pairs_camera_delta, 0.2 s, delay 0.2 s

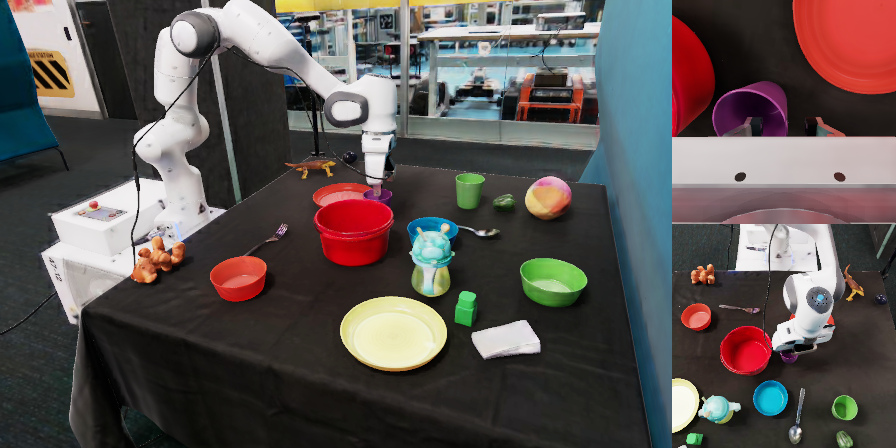R 111 -94 1157, 3 94 35, 19 -35 92, 41. Camera 541, -6 -89 -46

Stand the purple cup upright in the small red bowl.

position x=+1 y=+15 z=+7 rotation rx=-0.4 ry=+0.2 rz=-0.4 grip=-41
